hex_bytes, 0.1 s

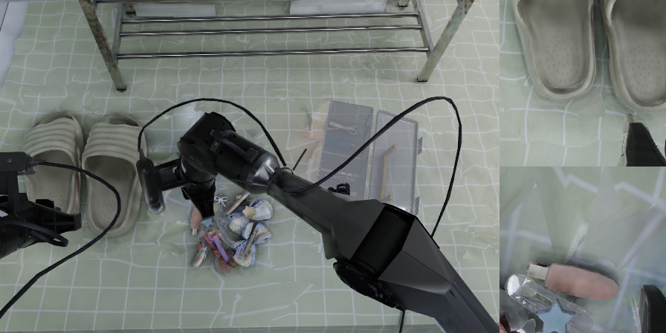R -101 724 321, -20 97 14, -30 -19 94, 8. L -288 593 226, -1 86 50, 100 -1 2, 20. Camera 761, 0 89 45, 100 0 0

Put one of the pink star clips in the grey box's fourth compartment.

7A48097DA8167EC81CD17800800800800800800CE9
